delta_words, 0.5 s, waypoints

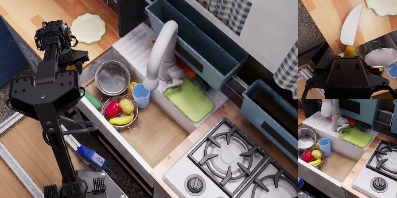R -193 815 438, 2 100 -8, 95 0 30, 27. Camera 844, 0 92 40, 100 0 0

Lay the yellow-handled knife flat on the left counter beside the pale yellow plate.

R left 20 down 12 away 29 ccw 6 close 27
